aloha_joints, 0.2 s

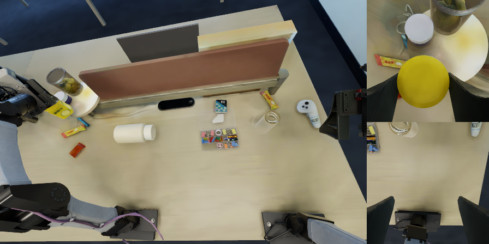R joints -11 85 110 -88 -7 -11, 273 -348 315, 46 3 -89, 4 -100 -2, 87. L joints 34 111 115 -39 3 2, 445 606 279, 70 42 -58, 51 -86 0, 65. Camera 149 -11 715, 37 14 -92, -1 -99 -15
[0.601, 1.945, 2.009, -0.687, 0.049, 0.036, 0.74, -0.183, 1.492, 1.917, -1.532, -0.115, -0.192, 1.00]

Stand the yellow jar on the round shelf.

[0.594, 2.050, 2.147, -0.717, 0.043, 0.031, 0.56, -0.183, 1.492, 1.917, -1.532, -0.115, -0.192, 0.99]
